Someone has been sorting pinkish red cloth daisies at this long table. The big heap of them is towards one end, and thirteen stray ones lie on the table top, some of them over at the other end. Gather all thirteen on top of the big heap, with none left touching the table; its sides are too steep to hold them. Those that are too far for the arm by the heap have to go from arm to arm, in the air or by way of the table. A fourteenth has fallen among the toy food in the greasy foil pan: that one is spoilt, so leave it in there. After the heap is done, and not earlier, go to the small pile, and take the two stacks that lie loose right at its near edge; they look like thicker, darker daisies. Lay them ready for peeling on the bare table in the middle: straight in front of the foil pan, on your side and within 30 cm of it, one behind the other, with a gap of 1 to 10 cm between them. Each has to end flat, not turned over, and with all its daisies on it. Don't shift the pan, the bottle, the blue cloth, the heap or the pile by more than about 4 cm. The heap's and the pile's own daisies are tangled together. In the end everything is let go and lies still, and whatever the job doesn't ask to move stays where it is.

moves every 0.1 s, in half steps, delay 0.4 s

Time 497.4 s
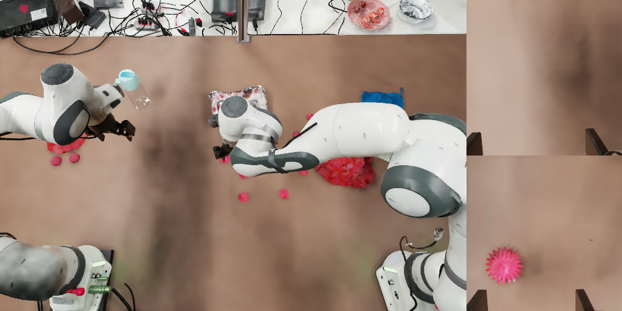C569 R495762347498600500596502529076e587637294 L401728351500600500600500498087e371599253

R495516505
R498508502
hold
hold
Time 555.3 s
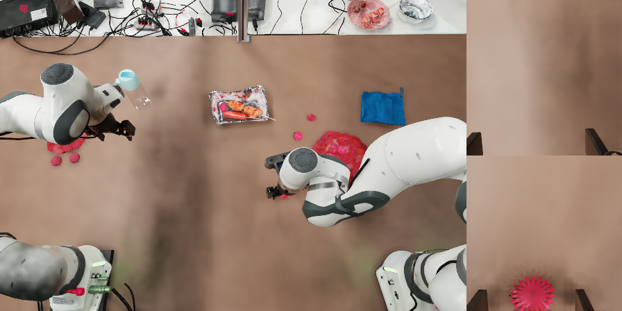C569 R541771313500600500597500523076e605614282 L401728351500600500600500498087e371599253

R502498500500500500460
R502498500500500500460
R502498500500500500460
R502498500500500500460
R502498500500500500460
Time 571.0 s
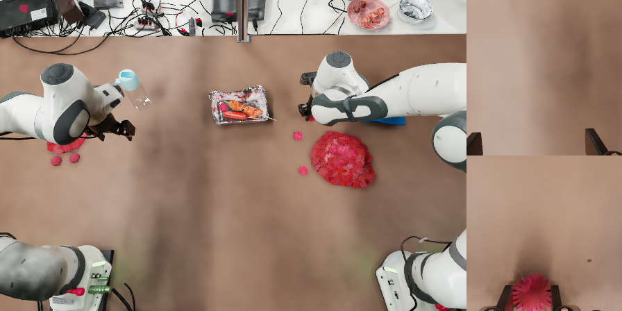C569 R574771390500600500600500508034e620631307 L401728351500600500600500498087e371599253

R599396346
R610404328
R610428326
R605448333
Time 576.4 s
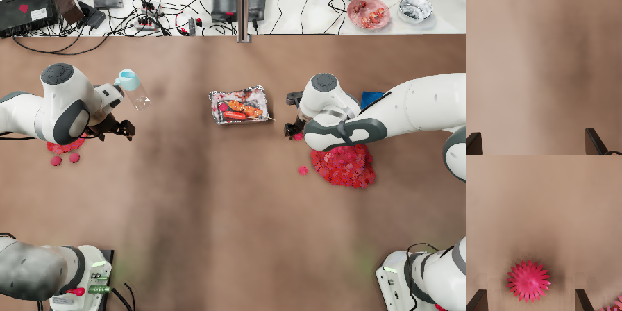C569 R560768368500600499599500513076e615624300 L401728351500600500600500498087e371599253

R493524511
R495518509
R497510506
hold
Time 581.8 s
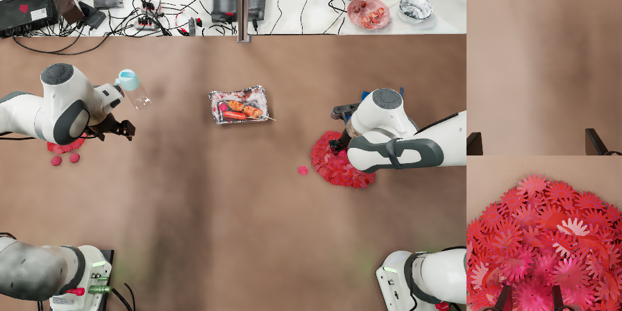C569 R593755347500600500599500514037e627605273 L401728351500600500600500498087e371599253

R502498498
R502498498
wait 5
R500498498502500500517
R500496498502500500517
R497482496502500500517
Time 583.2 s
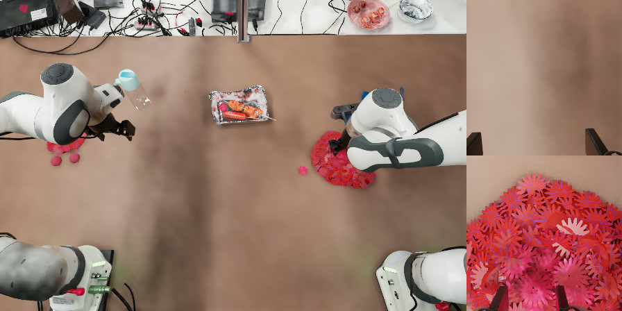C569 R593755347500600499599500514048e627605273 L401728351500600500600500498087e371599253

R419486464500542500522
R416504463500558502519
R419516464500566502509
R421524468500572502500
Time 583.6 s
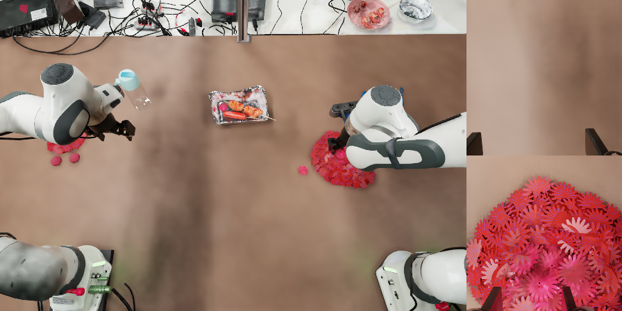C569 R589751346501600500599499510057e626604270 L401728351500600500600500498087e371599253

R420532472500574500500
R420544476500572502500
R421554480500570502500
R430568487501558504500
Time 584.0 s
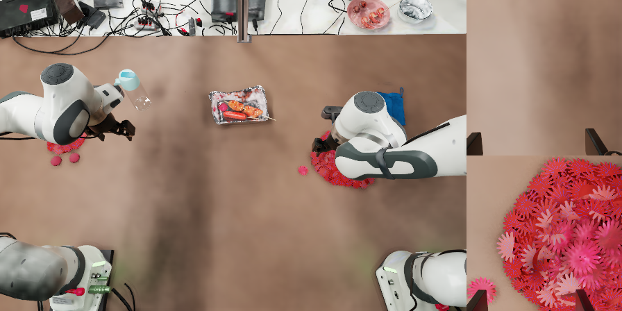C569 R577751340501600500598499481076e623604269 L401728351500600500600500498087e371599253

R438578492501548504500
R453582496501532504500
R464582499501520504500
R474568501501512504500
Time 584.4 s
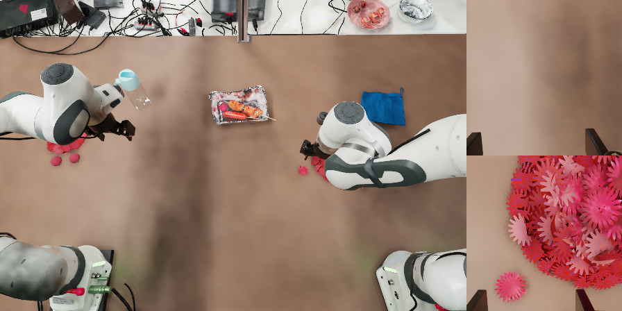C569 R569754336502600500588498453076e620606272 L401728351500600500600500498087e371599253

R478556503501508504500
R482540504501506504500
R482528504501504504500
R484520504503504504500
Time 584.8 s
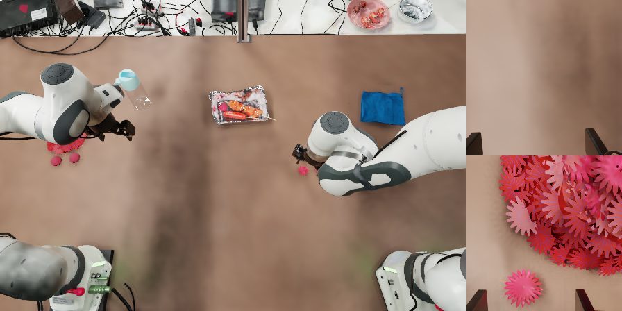C569 R564764335502600499580498440076e616610280 L401728351500600500600500498087e371599253

R484514502503504504500
R486512500503504504500
R486510500503504504500
R488510500503504504500
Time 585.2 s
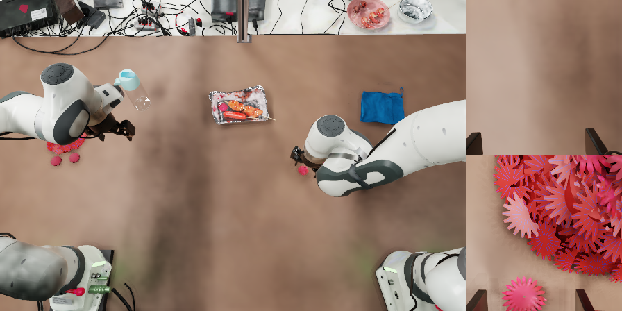C569 R563769335502600499580497439076e614613285 L401728351500600500600500498087e371599253

R490510499
R494508499
R498506498
R500502500
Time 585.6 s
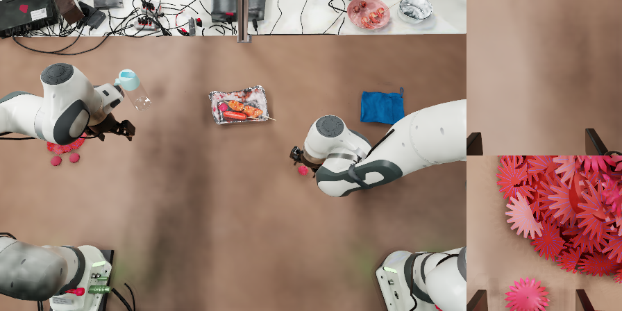C569 R562769335502600499579498439076e613614285 L401728351500600500600500498087e371599253

hold
hold
hold
R500498500500498500460
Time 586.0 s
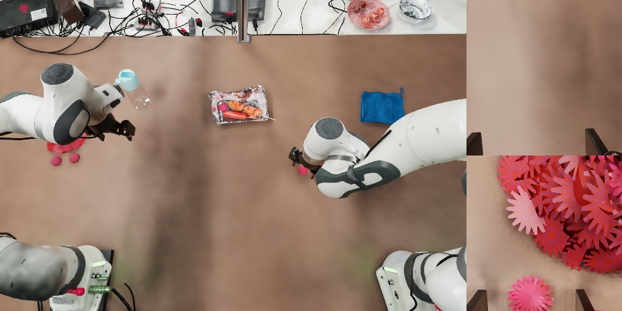C569 R561771335501600500578499438076e613614286 L401728351500600500600500498087e371599253

R500498500500498500460
R500498500500500500460
R500498500500500500460
R500498500500500500460
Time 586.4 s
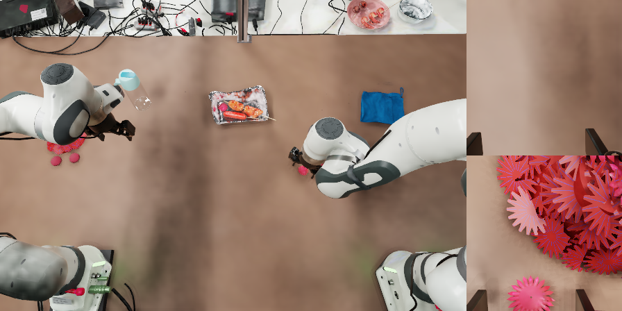C569 R561771335500600500578500438074e613614286 L401728351500600500600500498087e371599253

R500498500500500500460
R500498500500500500464
R500498498500500500464
R502498498500500500464
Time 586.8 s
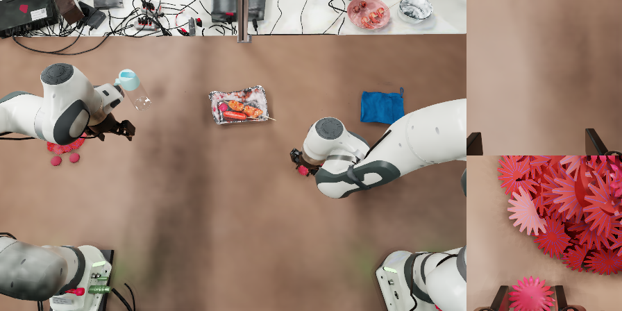C569 R561771335500600500578500438039e613614286 L401728351500600500600500498087e371599253

hold
hold
hold
hold
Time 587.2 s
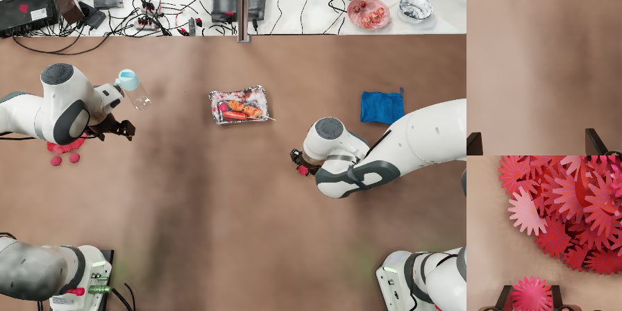C569 R561771335500600500578500438036e613614286 L401728351500600500600500498087e371599253

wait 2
R502498498
R502498498
R502482500
R504466499
R518434502
R534408499
R571400503
R600400505
R626424507
R638444506
R642468505
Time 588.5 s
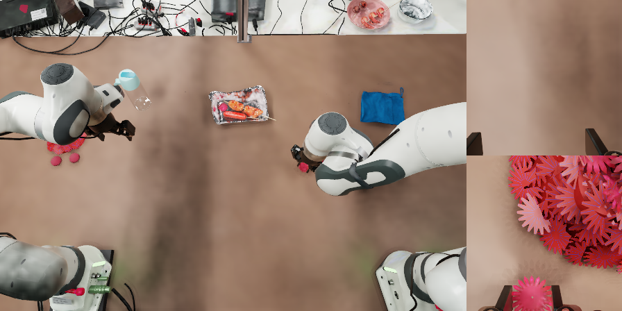C569 R561763337499600501578501437036e616611281 L401728351500600500600500498087e371599253

R642482505
R628496505
R612506505
R579514504
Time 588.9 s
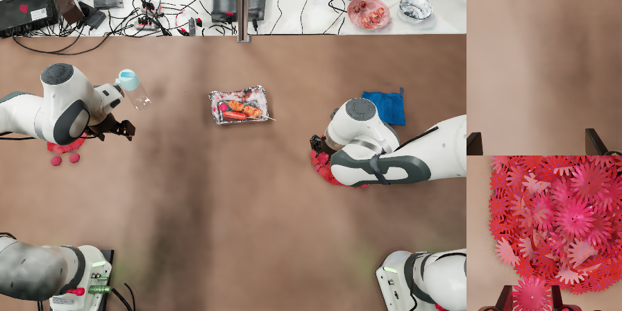C569 R577752340500600501577501437036e622605270 L401728351500600500600500498087e371599253

R553522501
R526522501
R514522502
R506518503
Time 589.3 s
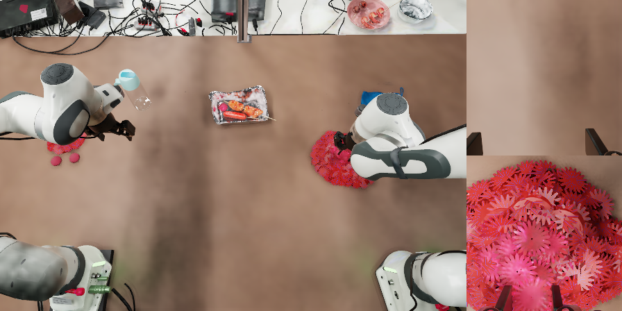C569 R597752342501600500577499437036e626603265 L401728351500600500600500498087e371599253

R507516505
R507512507
R507512507
R507512507
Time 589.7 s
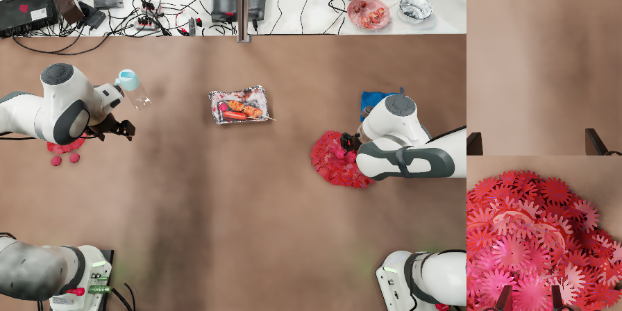C569 R600753341501600500577499437036e627603266 L401728351500600500600500498087e371599253

R507512507
R507510505
R505508505
R501504504
R499500504
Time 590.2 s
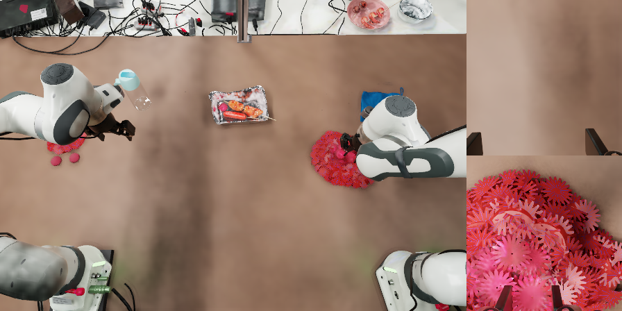C569 R600754341501600500578500437036e627603266 L401728351500600500600500498087e371599253

R497498504
R497496504
R496496503
hold
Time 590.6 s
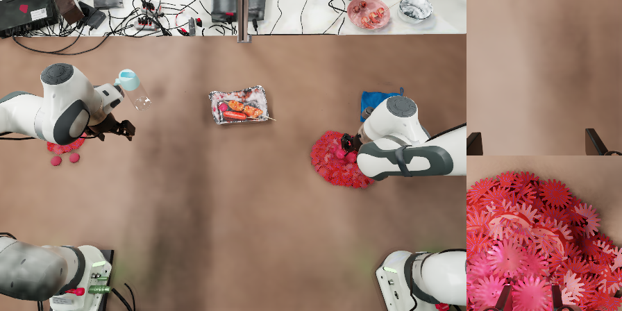C569 R601756342500600500578500438036e628603268 L401728351500600500600500498087e371599253

hold
hold
hold
R498498498498500500518
R500498498498500500518
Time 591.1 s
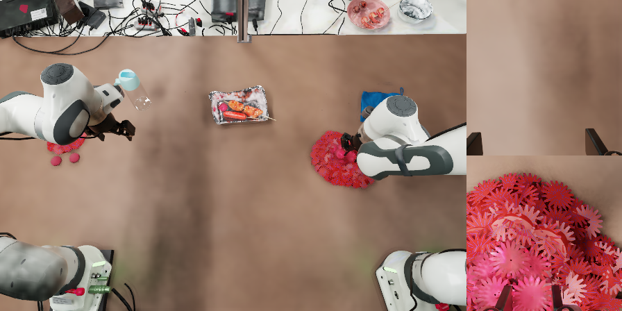C569 R601755342500600500578500438036e628603268 L401728351500600500600500498087e371599253

R500482498498500500518
R500468498498500500511
R499452496 L486508500500500500468
R501436496 L472514500500500500468
R503428494500500500534 L441532500500494500472
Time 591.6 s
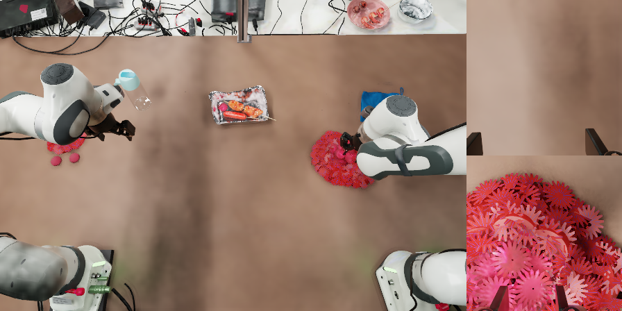C569 R601755343500600500579500438052e627603267 L401728351500600500600500498087e371599253

R503424492500500500534 L416544503500490500482
R503424490500500500530 L392558506502474500492
R500424488500502502520 L380568508502462500500
R498426486500502502511 L374574509502450502500
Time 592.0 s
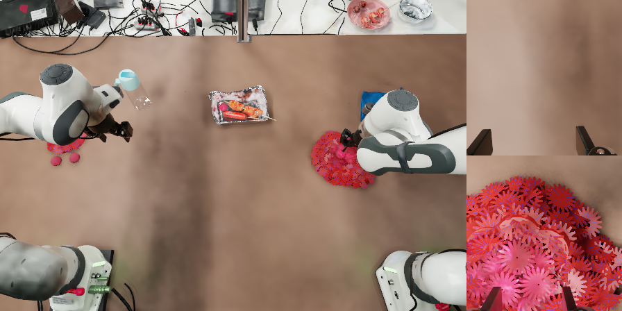C569 R601749344501600500579499439057e628602263 L398729350500600499600500500064e371599254

R496428486 L374578509500442502500
R496428486 L376580510501434504500
R494428487 L379580512501432504500
R494430487 L379582512499434504500
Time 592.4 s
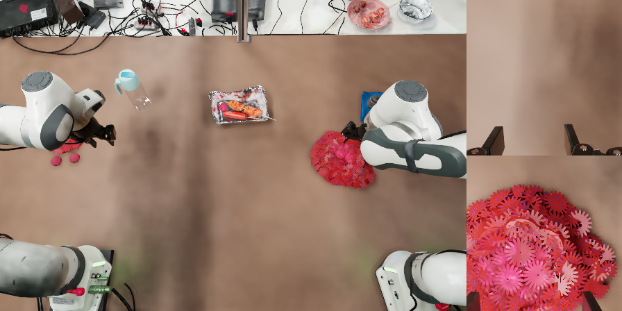C569 R601740344501600500579499438088e628601255 L382736350501600500599499516056e369599256

R494430487 L379586512499438504500
R494442489 L384586511499450504500
R494454489 L391588514499460504500
R494472489 L416580517500474502500
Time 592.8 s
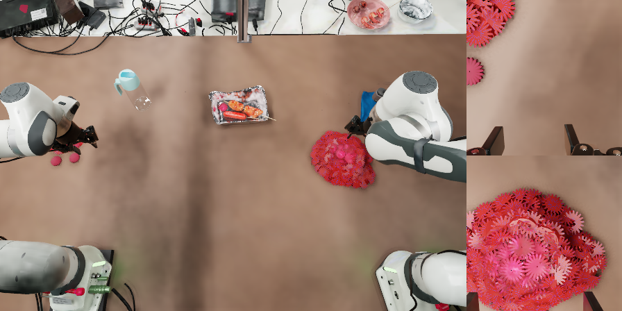C569 R602731344502600500579499438088e629600247 L364746349502600500588498547056e368600264

R492484487 L436572521500484502500
R492490489 L458558520500494502500
R492492489 L472546520
R492492489 L482532518
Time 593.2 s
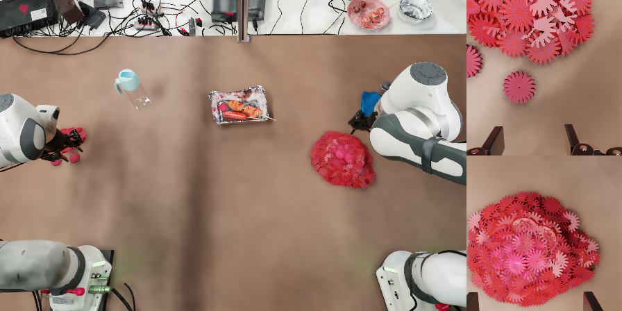C569 R602724344502600501579499438088e629600243 L349755348501600500577499563056e365602273

R492492489 L486522518
R495492491 L490516515
R499494494 L490514513
R501496496 L492512513
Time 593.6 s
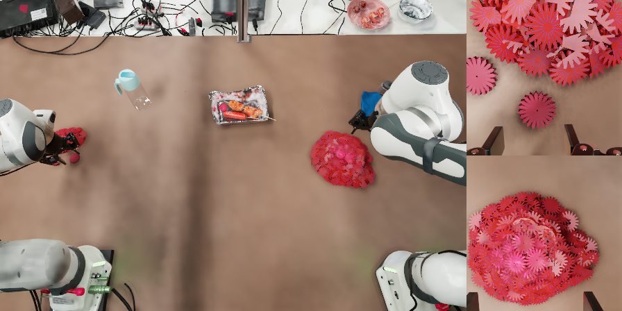C569 R602724343502600501579499438088e629600242 L344762349501600499574500567056e364605281

L492514513
R502502498 L491512511
R502504498 L493510507
R502504498 L497506504
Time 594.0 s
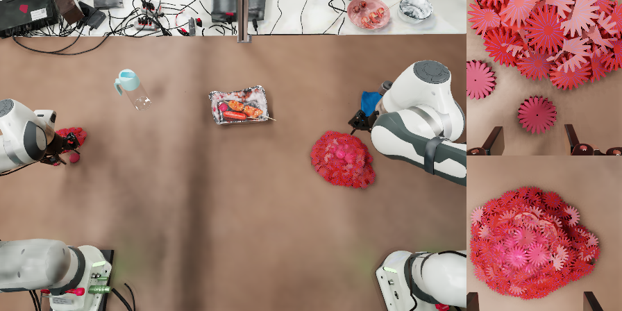C569 R601722343500600500579500438088e629600241 L343763349500600499574500567056e364606283

R502504498
hold
hold
L500496498
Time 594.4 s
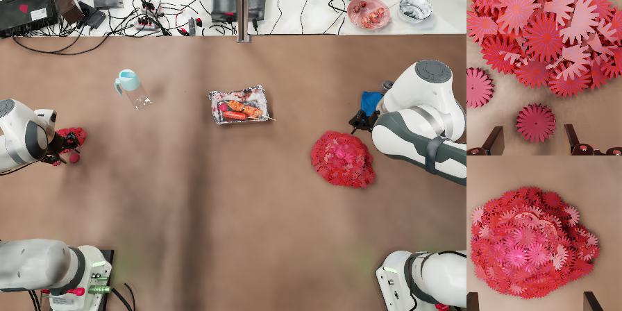C569 R601722342500600500578500438088e629600240 L342764351500600500574500567056e364606285

L502496498
L502496498
L502496498
L502496498
L502496498
L502496498
L500510498
L500524498
L500530498
L502536498
L502534498
L502530500
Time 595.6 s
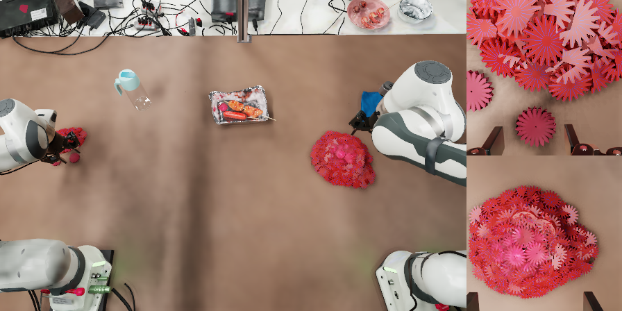C569 R601723342500600499578499438088e629600240 L342765351500600500574500567056e364607286

L502524500
L502520502
L503516504
L503514504
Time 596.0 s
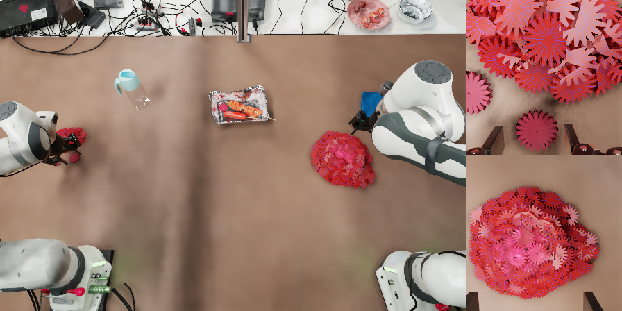C569 R601722342500600500578500438088e629600240 L342768351500600500574500567056e363608288

L503512504
L501512504
L501512504
L501508504
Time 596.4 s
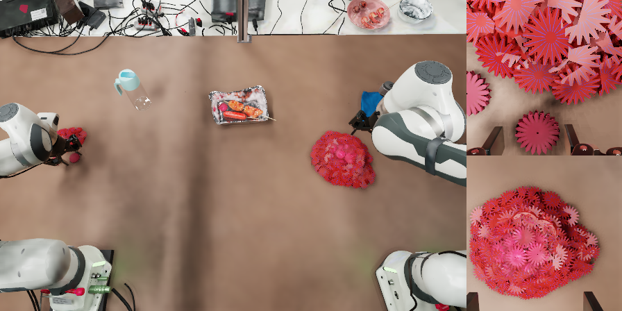C569 R601723342500600500578500438088e629600240 L342769350500600500574500567056e363609290

L501506504
hold
hold
hold
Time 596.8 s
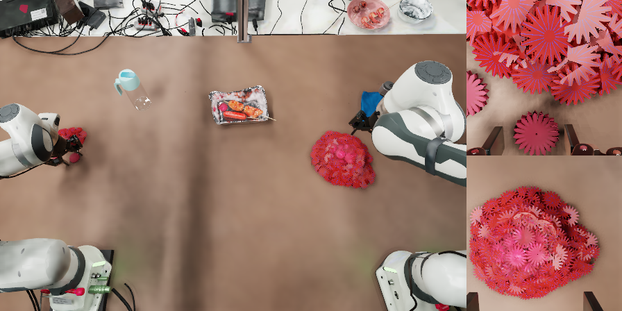C569 R601723342500600500578500438088e629600240 L342770350500600500574500567056e363609290

hold
hold
hold
hold
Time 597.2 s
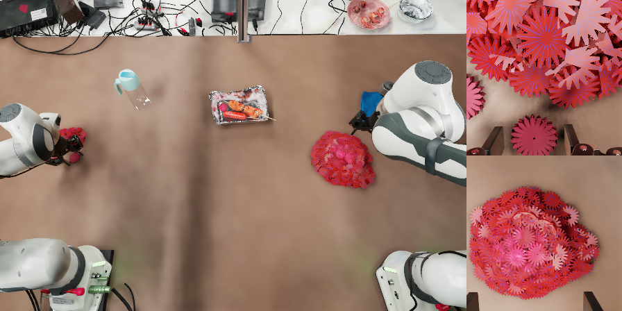C569 R601723342500600500578500438088e629600240 L342771351500600500574500567056e363610292

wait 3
L500498498500500500460
L500498498500500500460
L500498498500500500460
L500498498500500500460
L501498496498500500466
L501498496498500500467
L506484497498500500467
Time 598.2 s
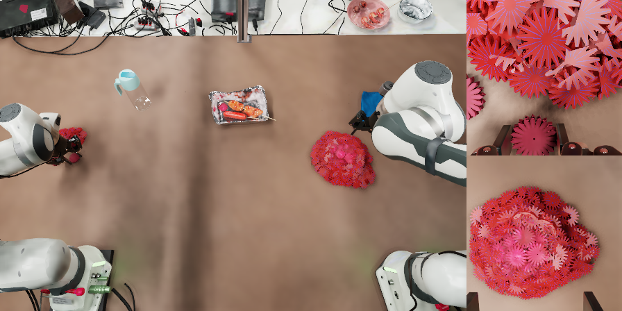C569 R601723342500600500578500438088e629600240 L342770351500600500574500567038e363610292

L510470497
L540450497
L570436497
L614436495498504500490
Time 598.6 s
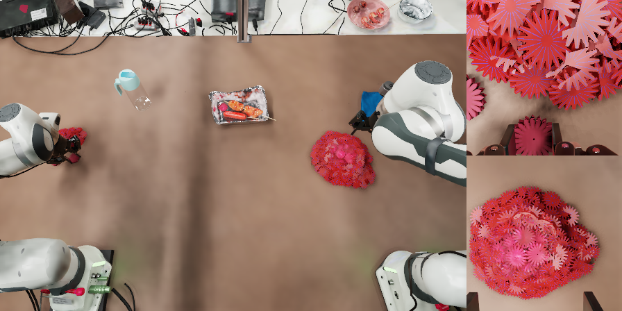C569 R601723342500600500578500438088e629600240 L342770351500600500574500567033e363609291

L646444491498506500490
L666462488498508502490
L674476487498510502490
L674486487498510502490
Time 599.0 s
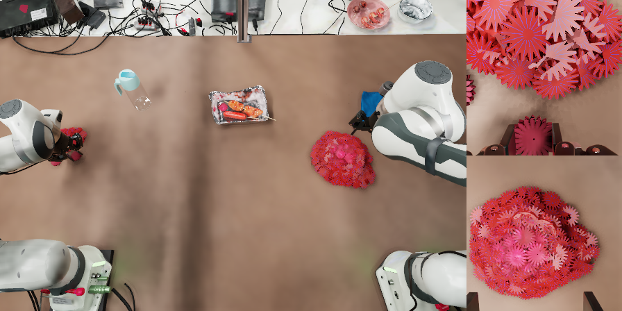C569 R601723342500600500578500438088e629600240 L347766353500600500575499566033e365608288

L670490490496510503490
L666492492496512503490
L665492498497512504490
L666494504499514504490
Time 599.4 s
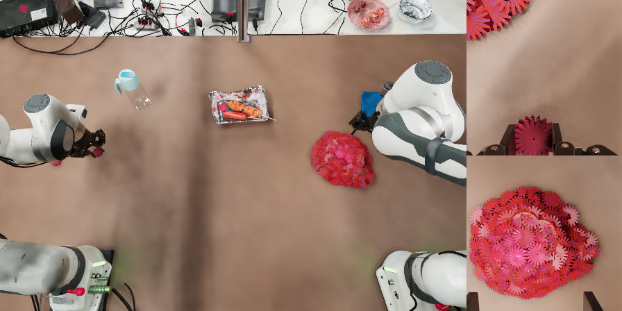C569 R601723342500600500578500438088e629600240 L376761353501600501580498560033e372605281

L667498508499514504490
L669504510497514504490
L669508510497514506490
L671512512497514506490
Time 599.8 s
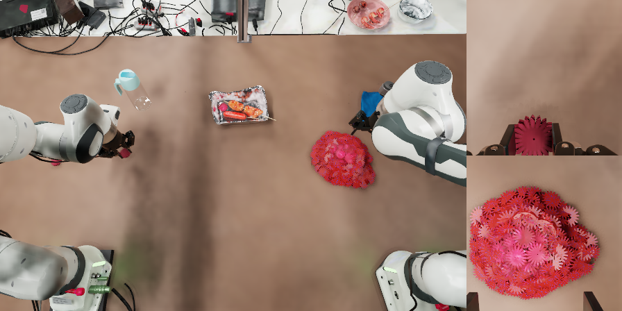C569 R601723342500600500578500438088e629600240 L398760351502600501584498555033e378605281

L671514514497514506490
L672514516497514506490
L672516516497514506490
L672516518499514506490
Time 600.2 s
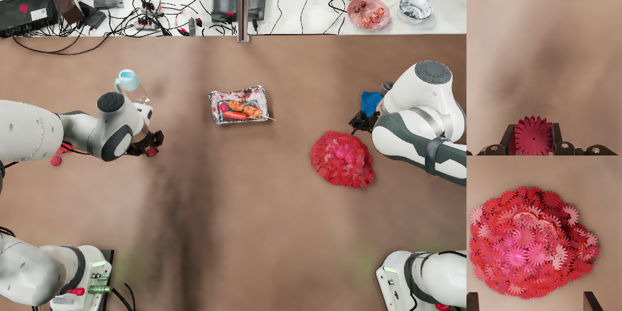C569 R601723342500600500578500438088e629600240 L424758351503600501589497546033e385607282

L672518518499512508490
L672520520499510508490
L674522519499510508490
L664528521501508508490
